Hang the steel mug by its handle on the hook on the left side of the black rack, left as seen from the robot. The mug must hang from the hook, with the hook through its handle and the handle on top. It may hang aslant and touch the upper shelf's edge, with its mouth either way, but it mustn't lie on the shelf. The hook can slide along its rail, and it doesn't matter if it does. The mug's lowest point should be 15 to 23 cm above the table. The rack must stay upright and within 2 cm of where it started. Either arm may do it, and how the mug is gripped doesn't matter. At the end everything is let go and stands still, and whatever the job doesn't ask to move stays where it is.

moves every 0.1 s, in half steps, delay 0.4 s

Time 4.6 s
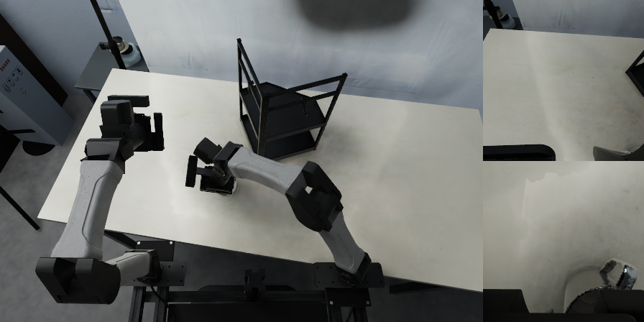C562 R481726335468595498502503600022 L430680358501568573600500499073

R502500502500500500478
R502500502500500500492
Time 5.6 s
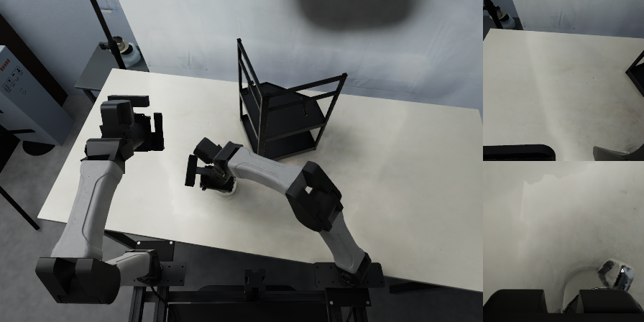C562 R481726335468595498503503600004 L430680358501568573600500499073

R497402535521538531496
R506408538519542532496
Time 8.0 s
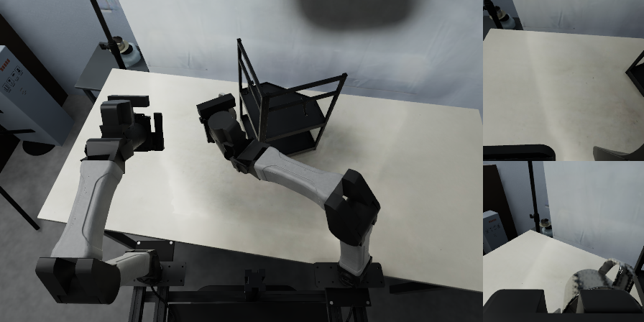C562 R473676374457526587590506543004 L430680358501568573600500499073

R520478501
R518478501
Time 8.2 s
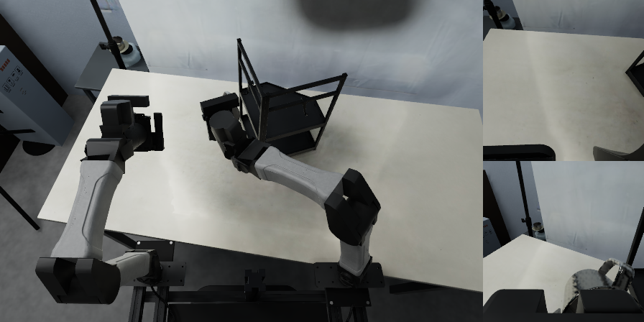C562 R474676375461525589592507538004 L430680358501568573600500499073

R512478502
R504486499
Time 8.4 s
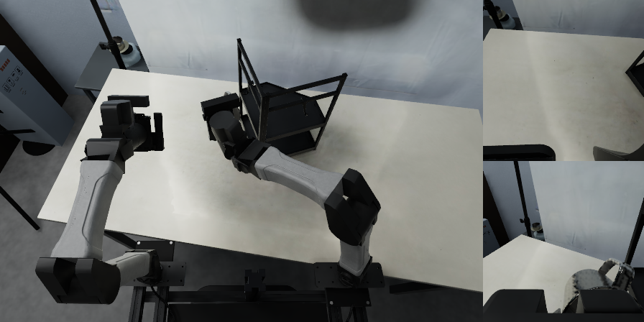C562 R475676375462525589592507537004 L430680358501568573600500499073

hold
R498504498
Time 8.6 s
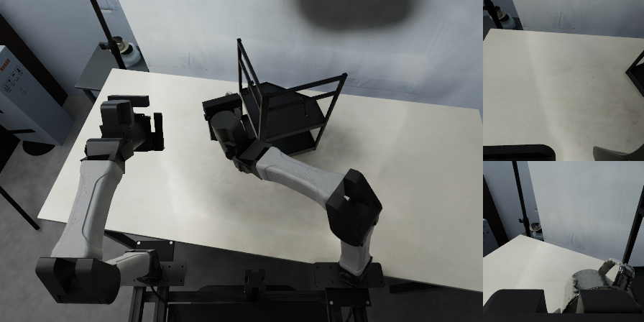C562 R476676375463525589593507537004 L430680358501568573600500499073

R498506498
R498506500
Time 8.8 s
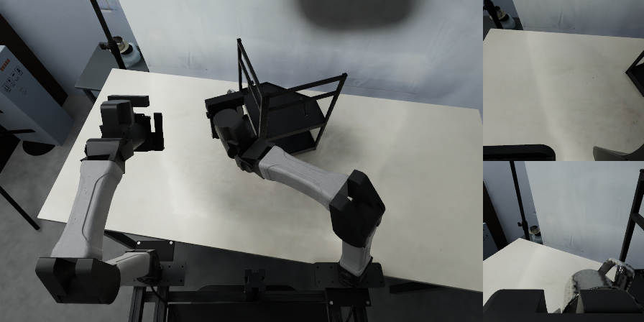C562 R477673375463523590593508536004 L430680358501568573600500499073

R498506498
R498504500
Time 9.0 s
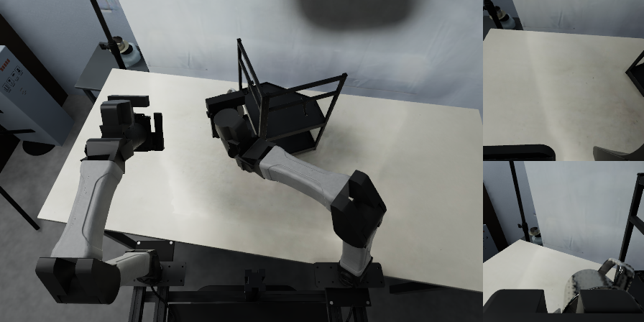C562 R477673375463523590593508536004 L430680358501568573600500499073

R498504500
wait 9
R505506503499500496496
R509508507499500492496
R514508510499500492496
R516508514499502494496
R516506516
R516506516
R514506514
R514508512499500494496
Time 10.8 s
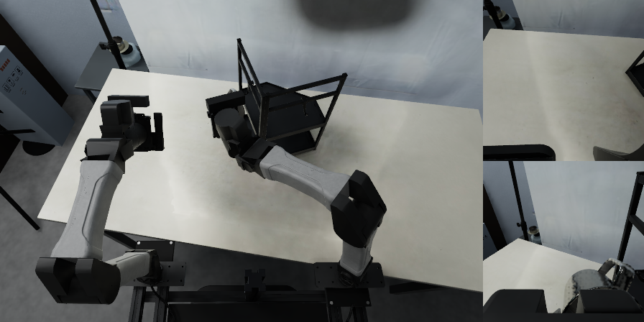C562 R478673376464523590593507535004 L430680358501568573600500499073

R514508510499502494496
R513508508499504494496
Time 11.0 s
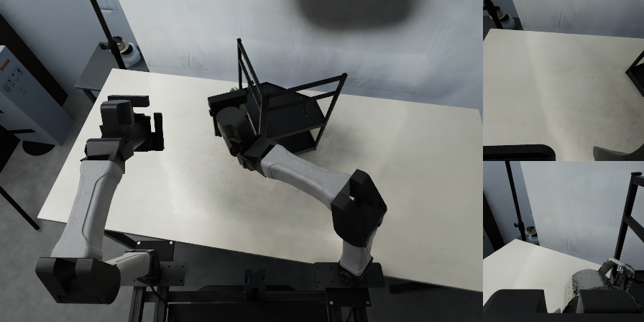C562 R480673377465523591594507534004 L430680358501568573600500499073

R511508506
R511506506
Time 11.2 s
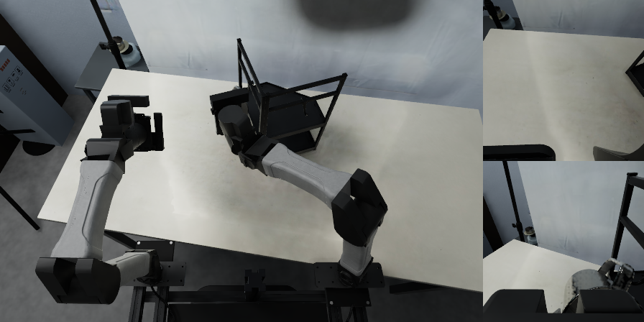C562 R481673378466523591594507534004 L430680358501568573600500499073

R509506505
R509508505
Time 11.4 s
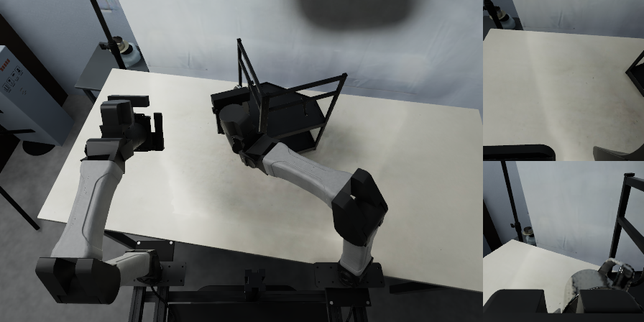C562 R482673379466523591594507533004 L430680358501568573600500499073

R509506505
R509506505
R509506505
R505502505
R503502504
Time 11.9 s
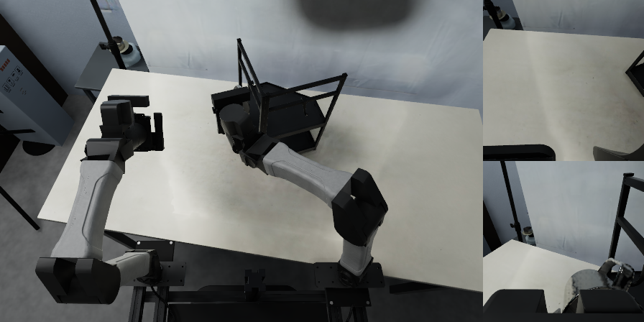C562 R482673379466524591594507533004 L430680358501568573600500499073

hold
hold
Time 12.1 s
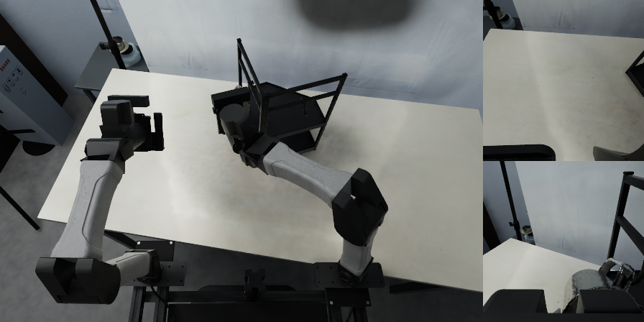C562 R482674379467524591594506533004 L430680358501568573600500499073

hold
R498508502500498502496
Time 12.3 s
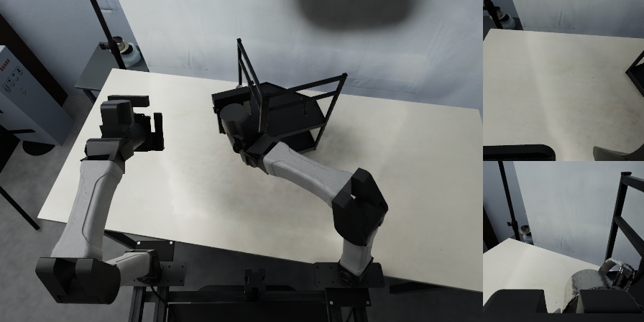C562 R483674379468524591595505532004 L430680358501568573600500499073

R499512504
R503520504502496498496
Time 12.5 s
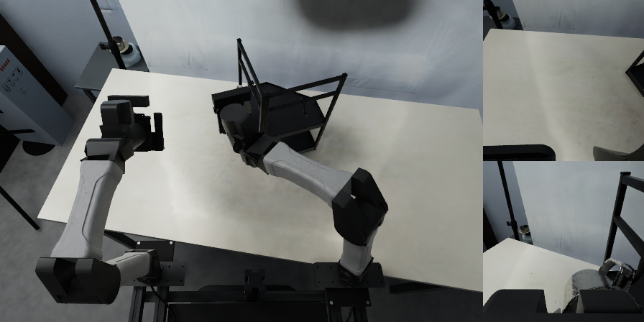C562 R483674380468525591595505532004 L430680358501568573600500499073

R506532501499496492496
R508540499498494488496
R508538499498492486496
R504534497498492488496
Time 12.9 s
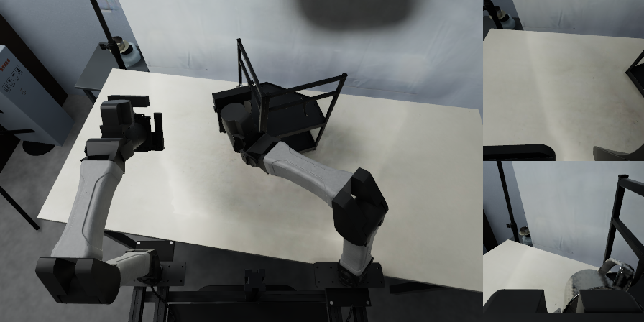C562 R483673380468523592595505532004 L430680358501568573600500499073

R501528496499492490496
R497522494499492494496
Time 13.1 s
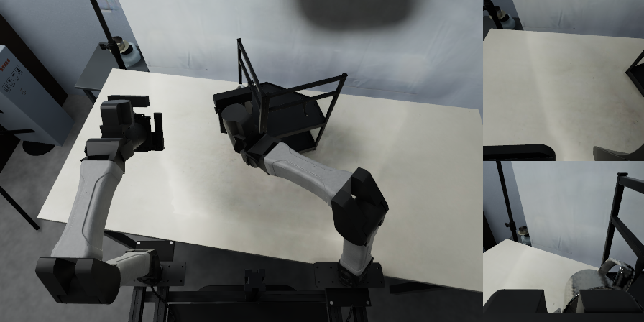C562 R484675381469523592595503532004 L430680358501568573600500499073

R495520495497492496496
R493516495498494498540
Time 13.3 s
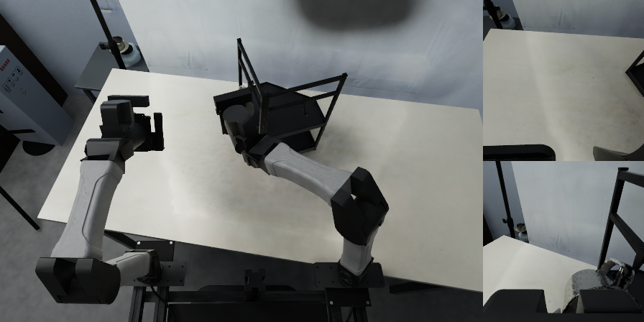C562 R486677381469525592595500532004 L430680358501568573600500499073

R493514495498494498540
R493514495498494498535
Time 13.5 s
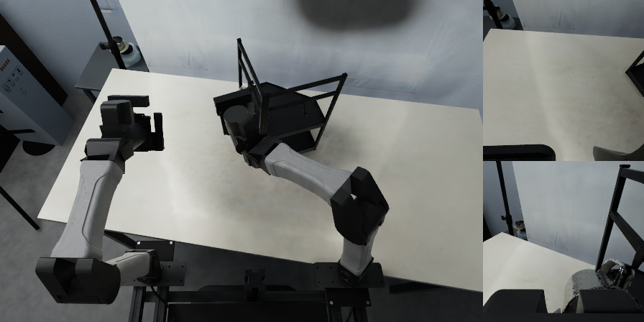C562 R486678381469525592595498532004 L430680358501568573600500499073

R493514495498494500514
R493514495
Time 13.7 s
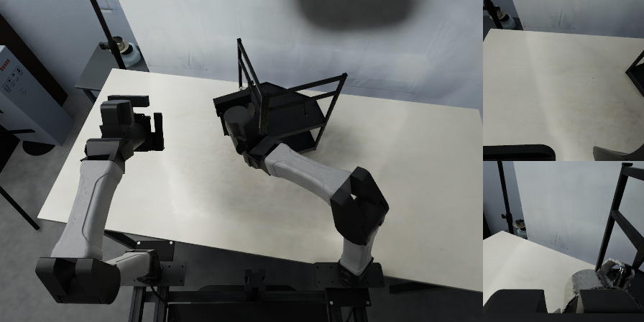C562 R486678381469525592594497533008 L430680358501568573600500499073

R495514495
R497510496
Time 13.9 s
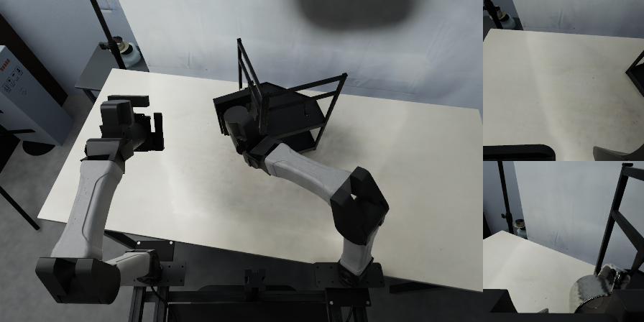C562 R486678381469525592594497533041 L430680358501568573600500499073

R505498481
R513488464
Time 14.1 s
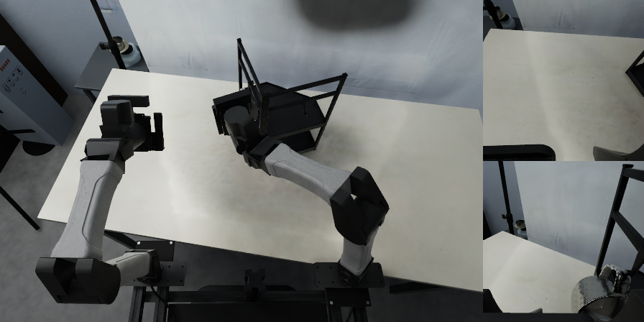C562 R486678381468525591594497534048 L430680358501568573600500499073

R515472447
R513442439503502506500
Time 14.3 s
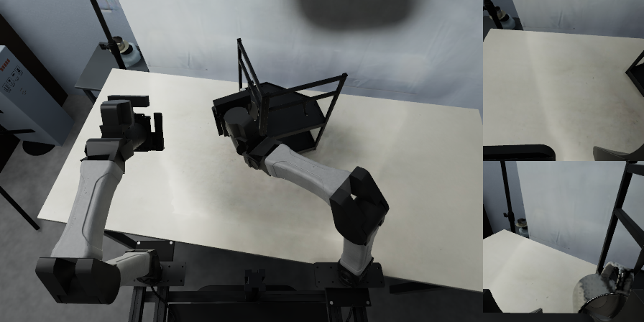C562 R486679380467526591594497535048 L430680358501568573600500499073

R505432451507502509500
R497438452507502509511
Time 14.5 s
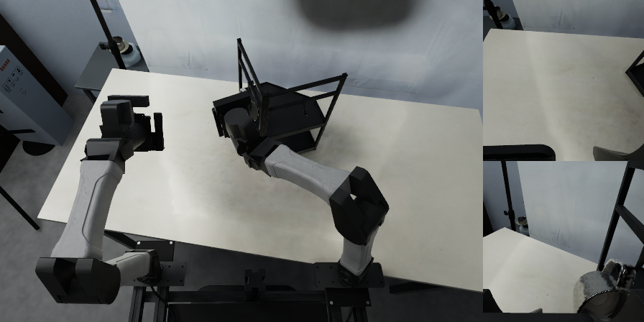C562 R486681380467528590594496535048 L430680358501568573600500499073

R500460456505504505511
R500472456503506504505
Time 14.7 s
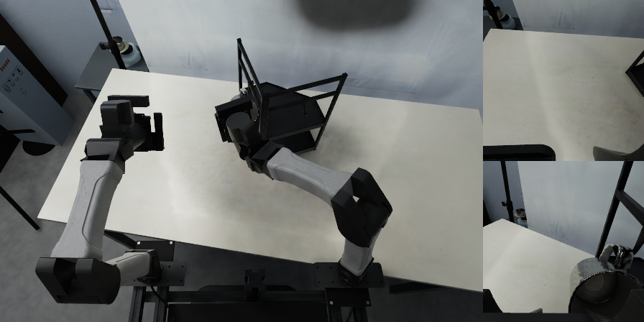C562 R488683377468531590593495535048 L430680358501568573600500499073

R498472460503506504500
R501468465503506506500
